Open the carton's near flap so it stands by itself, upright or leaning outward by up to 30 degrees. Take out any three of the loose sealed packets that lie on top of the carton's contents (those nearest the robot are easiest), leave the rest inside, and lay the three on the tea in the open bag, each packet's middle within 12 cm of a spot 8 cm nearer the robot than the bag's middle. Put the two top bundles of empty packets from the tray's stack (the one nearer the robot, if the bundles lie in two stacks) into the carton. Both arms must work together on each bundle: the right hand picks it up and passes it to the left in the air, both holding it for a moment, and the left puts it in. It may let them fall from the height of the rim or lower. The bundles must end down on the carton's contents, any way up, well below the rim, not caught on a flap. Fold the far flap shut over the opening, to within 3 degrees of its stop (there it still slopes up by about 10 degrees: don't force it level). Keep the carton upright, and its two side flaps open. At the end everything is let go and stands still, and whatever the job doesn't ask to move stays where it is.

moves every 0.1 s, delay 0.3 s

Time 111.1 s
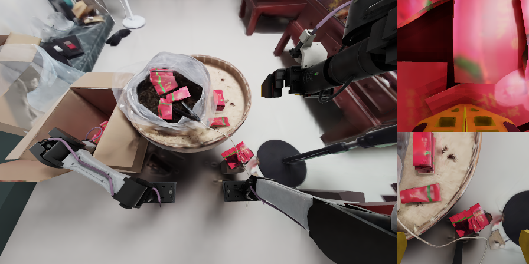C566 R565568312498588547600500504095 L351709301482596520534488593000

L490463509500502502529
L481462510498501505521
L466463519497501509532
L461465523497501511522
L461466523497501511511
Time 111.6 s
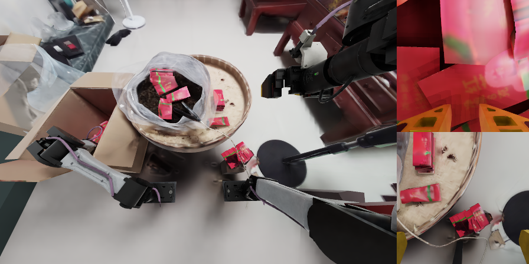C566 R565568312498588547600500504095 L355707301487597519535487593028

L470473515498500509500
L476479509498499507521
L479482507498499506521
L477482509498499507511
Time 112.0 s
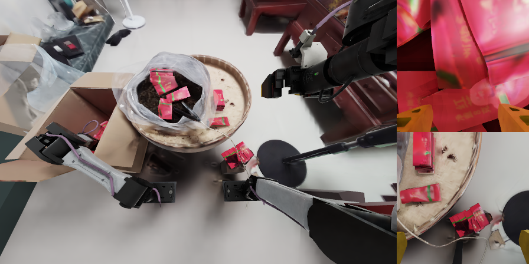C566 R565568312498588547600500504095 L348702307482597515537492593054

L477483511499499507500
L480486511499499507500
L482489509498499506500
L484491507498499505500
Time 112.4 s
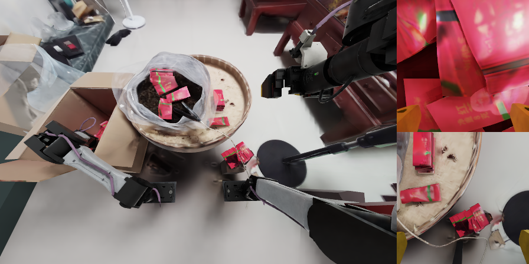C566 R565568312498588547600500504095 L345699308479597512537496593075

L486493505499499504500
L488494504500499504500
L489494503501499504500
L489494504501499504500
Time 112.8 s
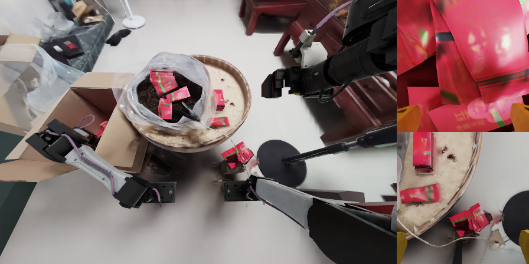C566 R565568312498588547600500504095 L343697310477597510538500593075

L488493504501499504500
L488493504501499504500
L489494504502499504500
L492495503501499503500
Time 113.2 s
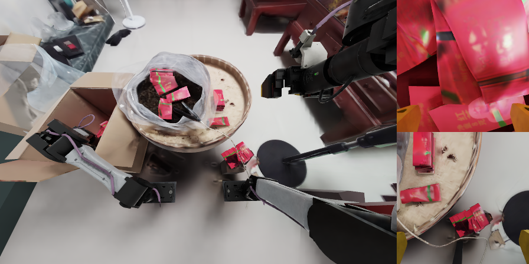C566 R565568312498588547600500504095 L343698310477597509538501593075

L495497502
L496497502
L496497502
L497498502
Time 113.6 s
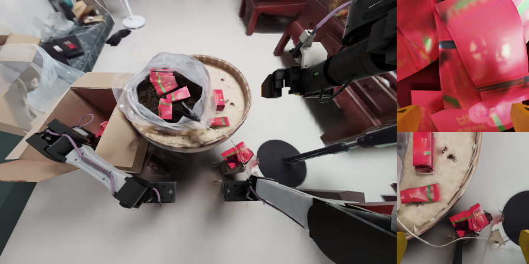C566 R565568312498588547600500504095 L341697311475596509537501593075

L498498502
hold
hold
hold
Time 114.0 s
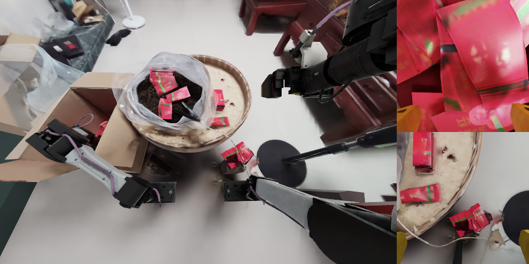C566 R565568312498588547600500504095 L340696311474596509537501593075

L500502500
L501506500
L501508500
L502512500
L503514499
L504514499
L503513499
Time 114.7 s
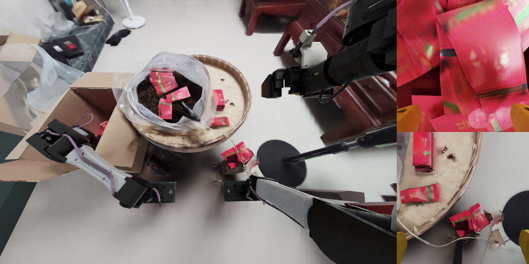C566 R565568312498588547600500504095 L339697311473596510537501593075

L503512500
L502512500
L503512500
L502512500
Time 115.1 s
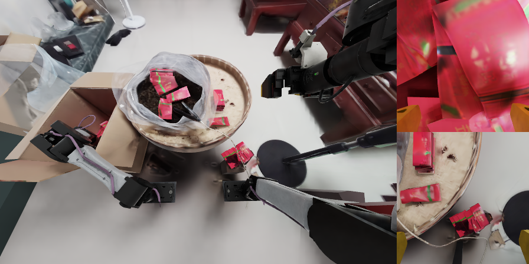C566 R565568312498588547600500504095 L340700311473596510537501593075

L501512500
L500512500
L500513500
L500500500
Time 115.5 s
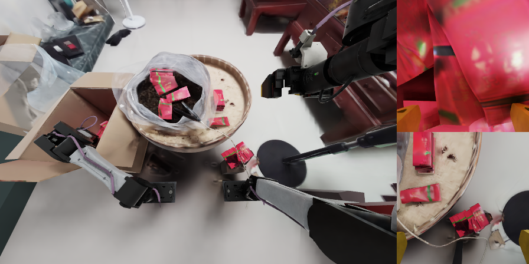C566 R565568312498588547600500504095 L340703311473596510536501593075

hold
hold
hold
L503498499504500499495
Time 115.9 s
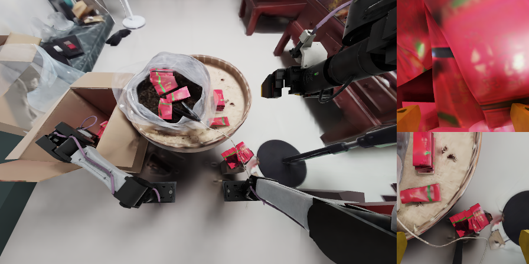C566 R565568312498588547600500504095 L340703311474596509536501593075

L505495499508500498495
L508492498511501496491
L511489499513501494491
L510486500513501495491
L505480502513501498491
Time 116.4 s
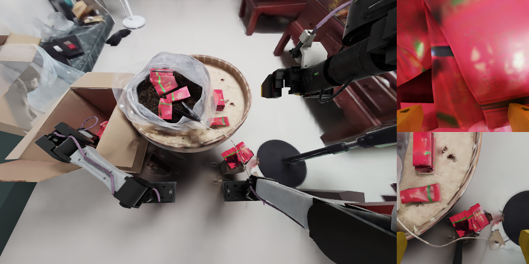C566 R565568312498588547600500504095 L341704311474596511536499593069

L503481503511501501491
L504484502509501502491
L501487503507501502491
L498492503505501502491
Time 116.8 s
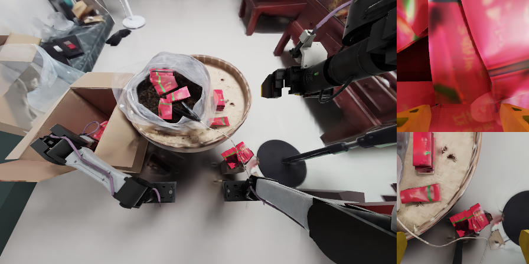C566 R565568312498588547600500504095 L348705307481596519536489593056

L494494504505501502491
L495496503504501502491
L498500501503501501491
L500504499502501499491
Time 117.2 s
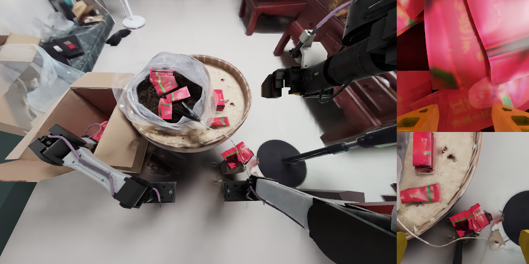C566 R565568312498588547600500504095 L350706307480596522536486592042

L502507498501501498491
L503510498501500498491
L503513497501500498491
L503510498501501498491
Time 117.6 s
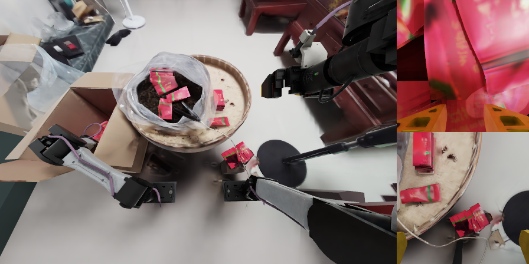C566 R565568312498588547600500504095 L348705308477594524536485592029

L502507498501501498491
L503506499501501498492
L503506500501501498494
L503506500501501498495
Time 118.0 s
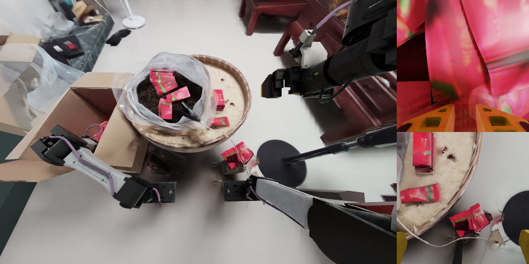C566 R565568312498588547600500504095 L349707307477594524536485592016

L503506500501501498495
L504505500
L504503500
L504503500
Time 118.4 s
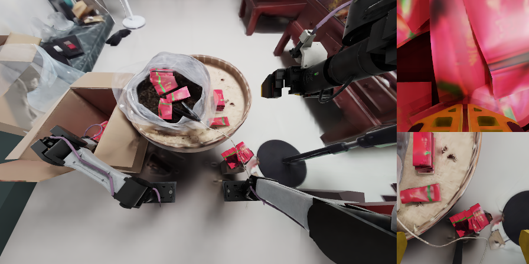C566 R565568312498588547600500504095 L348707307477594524536485592002

L504503500
L504503500
L504503500
L504503500
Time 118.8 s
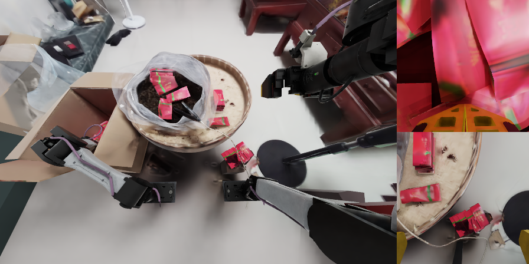C566 R565568312498588547600500504095 L348708307478594525536484592000

L504502499
L500502500
L498503501
L495503502
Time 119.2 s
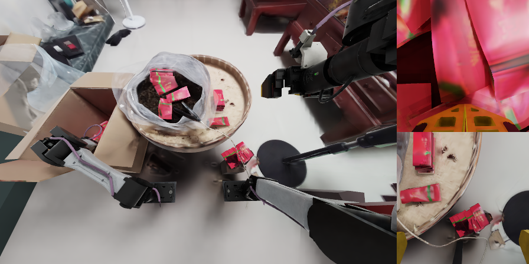C566 R565568312498588547600500504095 L348708307478594526536483592000

L493503503
L490503504501500502500
L487503504501500504500
L500500500500500500500
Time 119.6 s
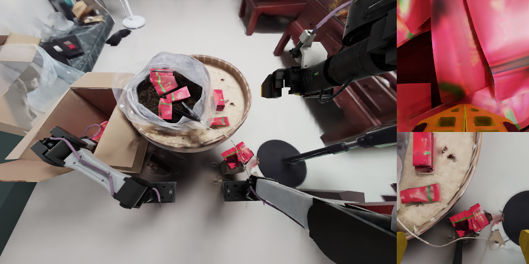C566 R565568312498588547600500504095 L348708307481595525536483592000

hold
L500499500
hold
hold
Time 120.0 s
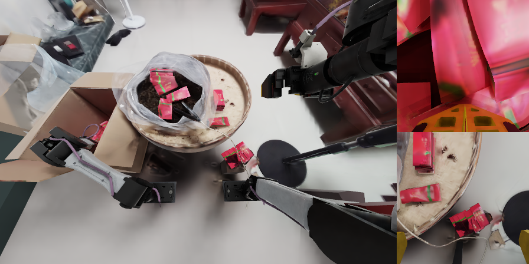C566 R565568312498588547600500504095 L348707307484596525535482592000

L503492498
L506484497499500504500
L511485494
L510485494499500502500
L496479501500500505500
L492478503500500505500
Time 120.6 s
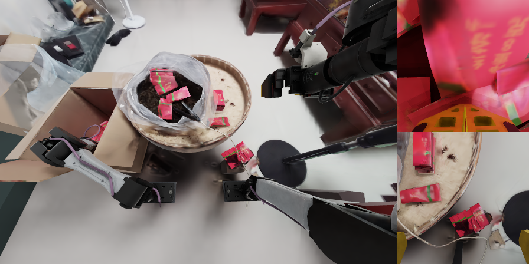C566 R565568312498588547600500504095 L351709305485596524535482592000

L490478504500500505500
L489482504500500505500
L488485504500500505500
L488486504500500505500
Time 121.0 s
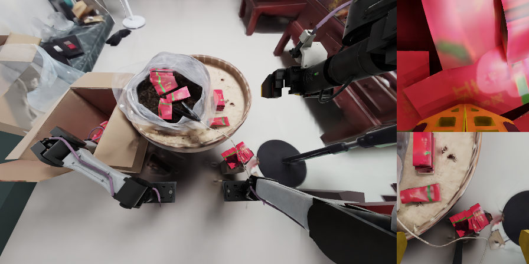C566 R565568312498588547600500504095 L355709303486596524535483592000

L488489504500500505500
L488492504500499505500
L488495504500499504500
L489495504500499504500
L491495502499499504500
